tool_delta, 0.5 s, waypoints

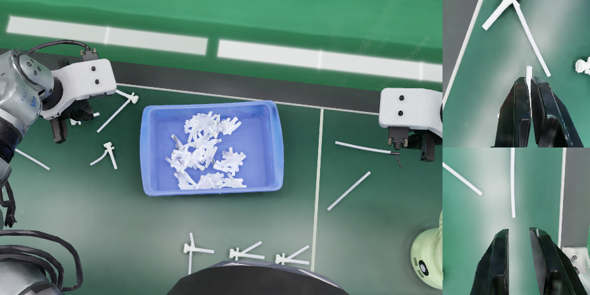R 270 611 172, -19 98 2, 19 1 98, 16. L -211 658 222, 25 97 4, 30 -4 -95, 4. Camera 686, 0 97 25, 100 0 0

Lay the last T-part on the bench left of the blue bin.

R500500500500500500501 L496493507504499501512
